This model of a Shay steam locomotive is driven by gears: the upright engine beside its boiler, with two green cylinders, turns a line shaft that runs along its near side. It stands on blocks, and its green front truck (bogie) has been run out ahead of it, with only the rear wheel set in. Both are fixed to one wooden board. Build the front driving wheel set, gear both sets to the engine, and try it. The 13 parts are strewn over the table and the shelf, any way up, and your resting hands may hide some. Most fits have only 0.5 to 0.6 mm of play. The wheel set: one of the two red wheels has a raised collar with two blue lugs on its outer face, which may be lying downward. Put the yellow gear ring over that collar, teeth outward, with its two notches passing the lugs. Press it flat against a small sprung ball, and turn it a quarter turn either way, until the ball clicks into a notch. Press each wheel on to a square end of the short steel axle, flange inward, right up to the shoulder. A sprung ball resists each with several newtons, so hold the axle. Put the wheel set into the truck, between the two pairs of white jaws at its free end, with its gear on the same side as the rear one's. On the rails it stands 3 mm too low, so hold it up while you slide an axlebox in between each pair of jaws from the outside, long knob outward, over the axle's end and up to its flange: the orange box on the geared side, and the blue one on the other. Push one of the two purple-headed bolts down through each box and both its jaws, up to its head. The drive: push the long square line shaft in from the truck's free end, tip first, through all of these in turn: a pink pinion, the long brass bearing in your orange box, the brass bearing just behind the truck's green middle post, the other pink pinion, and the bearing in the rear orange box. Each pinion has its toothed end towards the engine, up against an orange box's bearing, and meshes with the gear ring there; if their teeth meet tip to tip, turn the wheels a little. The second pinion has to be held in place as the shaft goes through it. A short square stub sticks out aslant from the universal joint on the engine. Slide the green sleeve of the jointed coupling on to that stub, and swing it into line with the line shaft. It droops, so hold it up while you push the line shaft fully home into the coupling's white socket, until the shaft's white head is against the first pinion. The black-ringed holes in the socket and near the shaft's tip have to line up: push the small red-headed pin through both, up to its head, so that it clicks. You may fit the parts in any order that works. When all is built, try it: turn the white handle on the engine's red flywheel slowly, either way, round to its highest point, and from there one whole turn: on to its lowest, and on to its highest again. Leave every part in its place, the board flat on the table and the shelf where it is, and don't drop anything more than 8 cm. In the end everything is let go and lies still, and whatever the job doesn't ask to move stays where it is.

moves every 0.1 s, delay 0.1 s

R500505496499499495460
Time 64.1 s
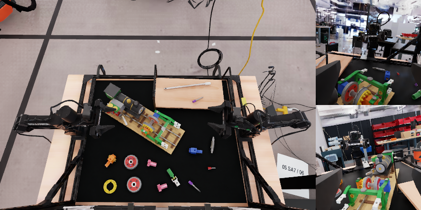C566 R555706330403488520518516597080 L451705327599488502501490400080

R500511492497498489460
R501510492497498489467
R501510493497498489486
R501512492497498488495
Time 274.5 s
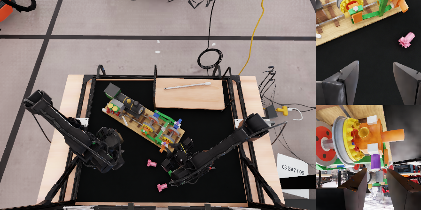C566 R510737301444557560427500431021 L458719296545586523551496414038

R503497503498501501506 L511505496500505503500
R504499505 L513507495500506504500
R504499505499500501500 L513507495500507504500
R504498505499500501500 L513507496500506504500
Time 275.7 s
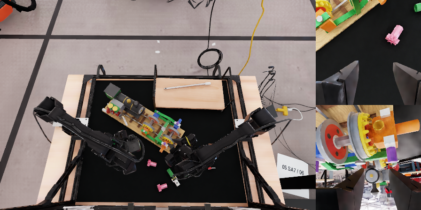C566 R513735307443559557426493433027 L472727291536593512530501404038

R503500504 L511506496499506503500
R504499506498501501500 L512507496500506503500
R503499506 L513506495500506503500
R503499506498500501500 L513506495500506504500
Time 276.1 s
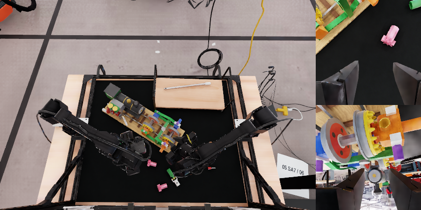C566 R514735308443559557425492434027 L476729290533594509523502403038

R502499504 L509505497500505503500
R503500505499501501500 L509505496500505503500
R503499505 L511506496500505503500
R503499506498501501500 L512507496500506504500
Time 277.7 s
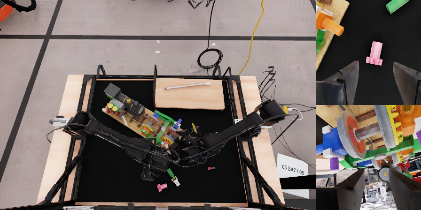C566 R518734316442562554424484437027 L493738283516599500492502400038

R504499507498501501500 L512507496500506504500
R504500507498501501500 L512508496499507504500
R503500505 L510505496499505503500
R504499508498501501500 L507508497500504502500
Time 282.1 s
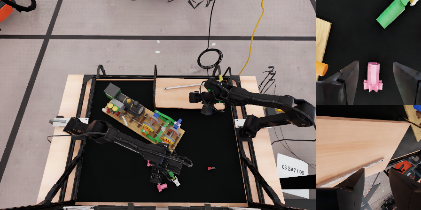C566 R542730364440573532420445474027 L501748280507600498477500403038

R502500504499501501500
R502500504
R503500505498501500500
R503500505
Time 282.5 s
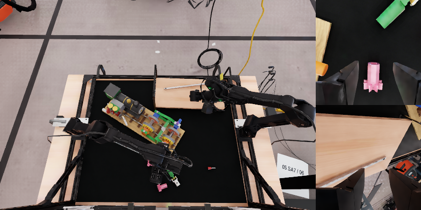C566 R543730365439573532421444476027 L501748280507600498477500403038

R502499504
R502500504499500500500
R502500505498501501500
R502501504
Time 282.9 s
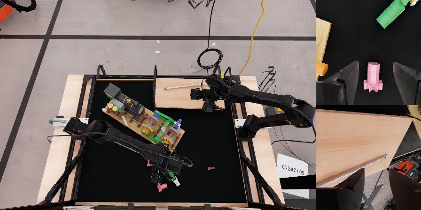C566 R544730367439573531421444478027 L501748280507600498477500403038

hold
hold
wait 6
R503500505498501500500
R505499510497502501500
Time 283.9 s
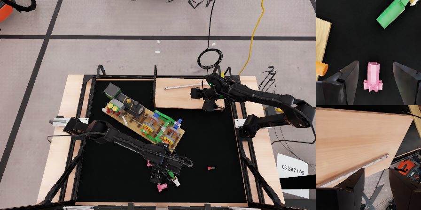C566 R544730368439573530421443479027 L501748280507600498477500403038

R507499513496503501500
R507500514496503500500
R507499514496503501500
R506499514496502501500
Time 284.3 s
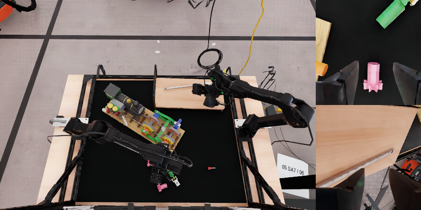C566 R547730373440575528420441486027 L501748280507600498477500403038

R506500514496502501500
R506500512497502501500
R506500512496503500500
R506499513496504500500
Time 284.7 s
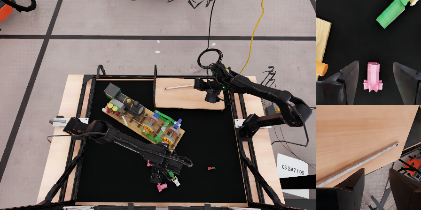C566 R549730378440575527421440491027 L501748280507600498477500403038

R506500514496503500500
R507501514496503501500
R506500514496503501500
R506500514496504500500
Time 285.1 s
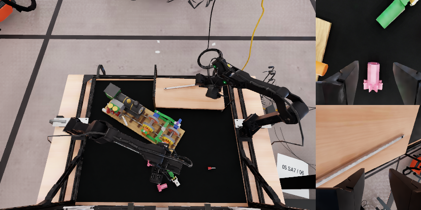C566 R552730383441577525421439498027 L501748280507600498477500403038

R507501514496504500500
R505500508497503500500
R505501509497503500500
R505502511496504500500
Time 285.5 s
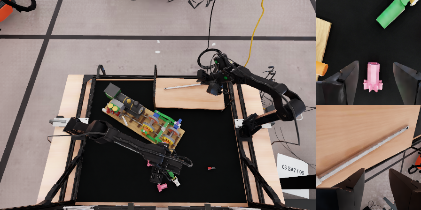C566 R554731387442578523421439505027 L501748280507600498477500403038

R506503514495506500500
R506502513495506499500
R506502514495506499500
R506502511497504500500
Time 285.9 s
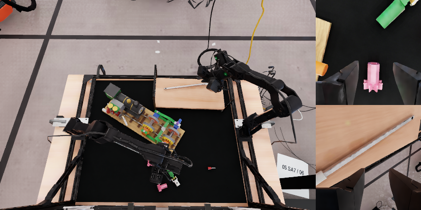C566 R556732392444580522421441514027 L501748280507600498477500403038

R505504510496506499500
R505505511495508498500
R505506513495510498500
R505505511496508499500
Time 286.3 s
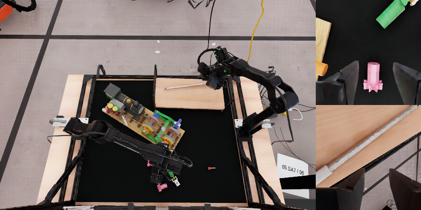C566 R559734396448582522422443525027 L501748280507600498477500403038

R503508509495511498500
R502510508494516496500
R502508506495512497500
R499506502497512498500
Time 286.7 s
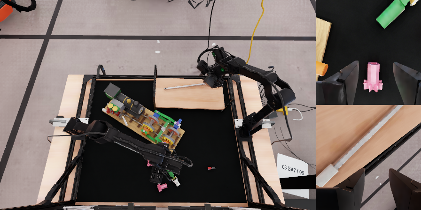C566 R560737400455586524425449542027 L501748280507600498477500403038

R496510498496515497500
R493511495495518496500
R493510493496517497500
R494505495498512498500
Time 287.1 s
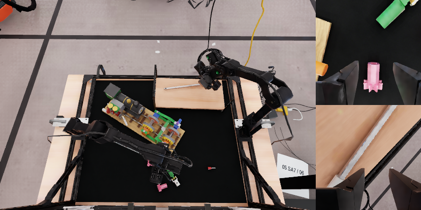C566 R558742398466590528434455561027 L501748280507600498477500403038

R494505494497511498500
R492503493497513498500
R491503492497513499500
R491501493496513499500
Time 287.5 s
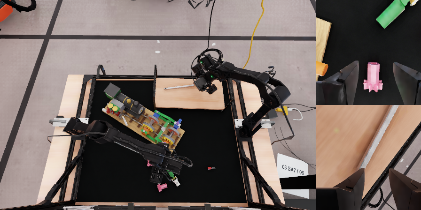C566 R555743395473592530445460573027 L501748280507600498477500403038

R490500493495513499500
R491499494496512499500
R490496494495513500500
R490495495493513500500
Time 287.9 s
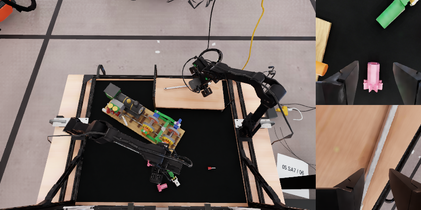C566 R552744393478594528455465582027 L501748280507600498477500403038

R490494496494511501500
R492493498493510501500
R492492500492509501500
R493491500492508501500
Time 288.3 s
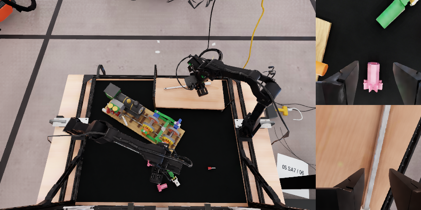C566 R548741391483596521470475592027 L501748280507600498477500403038

R495494500495506500500
R496493501495505500500
R496493502494505501500
R496492502495504501500
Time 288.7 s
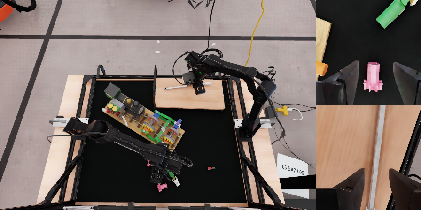C566 R546739391484598515477481595027 L501748280507600498477500403038

R497494502495504501500
R497494502496504501500
R497495502496503500500
R498496502497502500500
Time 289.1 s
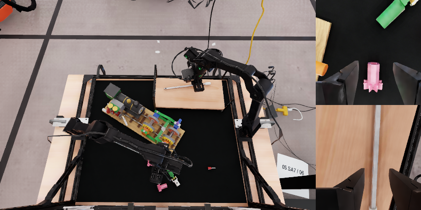C566 R545736392484598509483488598027 L501748280507600498477500403038

R498500501
R499503501498502500500
R499504502
R498504501499501500500
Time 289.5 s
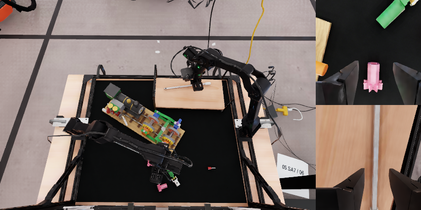C566 R544737392484598507484491598027 L501748280507600498477500403038

R499504501499501500500
R498503502498501501500
R497503502
R498504502499501500500
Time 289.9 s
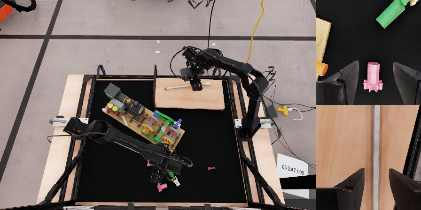C566 R544739393483598504485493599027 L501748280507600498477500403038

R498504501499501500500
R499502501
hold
hold
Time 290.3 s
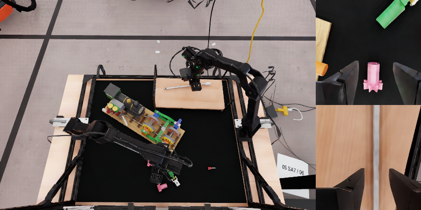C566 R543740393484599503486494599027 L501748280507600498477500403038

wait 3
R499506501 L495504502
R497511502 L492508502
R497515501 L489510502
R499512501500501500500 L492507501
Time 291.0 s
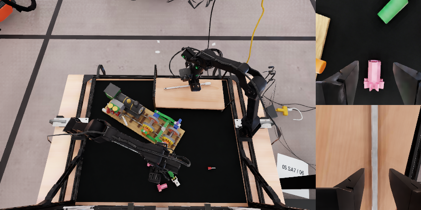C566 R542742394483598504486494599027 L499750281506600498477500403038

R499512501 L492508502
R498513501 L491508501
R497515500 L488510502
R498512500 L491508501
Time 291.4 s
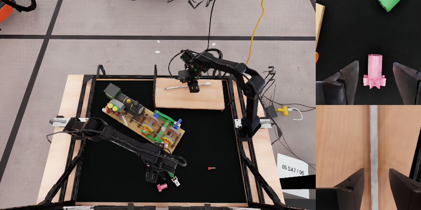C566 R541748394483598504487494599027 L495754282506600498477500403038

R499510500 L494509501500501500500
R499510500 L496512501
R499510500 L495514501
R499507500 L496509500
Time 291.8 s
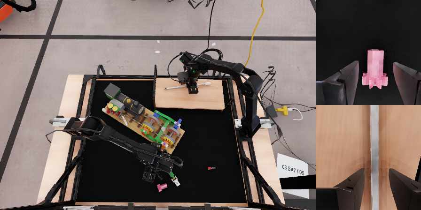C566 R541752394483598504487494599027 L492758283507600498477499403038

R500504500 L499508500
L500509499
L501510500
L500507500
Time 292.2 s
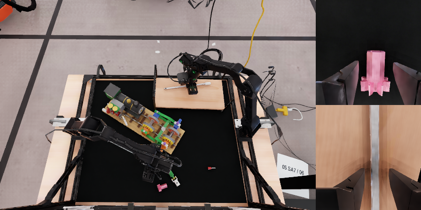C566 R541752395483598504487494599027 L492762282507600498476499403038

L500502500
R501501499501500500474 L500500500500500500472
R500500499501500500474 L500501500500500500472
R499500500500500500485 L500500500500500500482
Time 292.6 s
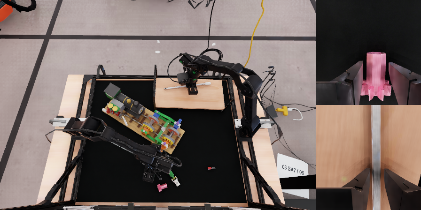C566 R541753394483598504487493599012 L492762282507600498476499403024

R500499501500500500492 L500501500500500500491
R500499501501500500492 L500500500500500500491
R500500500500500500492 L500500501500500500491
hold
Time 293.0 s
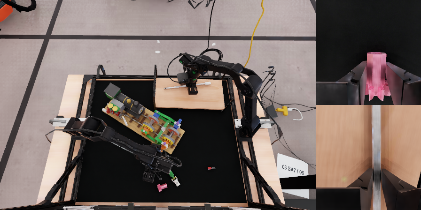C566 R541753394483598505487493599009 L492762282507600498476499403020

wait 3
R500494500 L499493500
R500488499 L500488500
R500485500 L500484500
R500490500 L501489500
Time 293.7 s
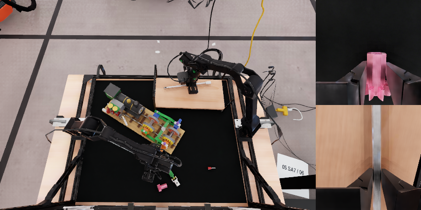C566 R541750394483598505487493599009 L492760283507600498477499403020

R501491500 L501489500
R501488500 L501487500
R501485500 L500484499
R501490500 L500489499
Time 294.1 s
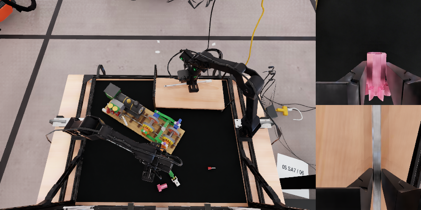C566 R541744394483598505487493599009 L492754283507600498477499403020

R500496500 L500495500
hold
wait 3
R501500494500501501492 L503496503502501498490
R501499488500502502492 L504494506504502497490
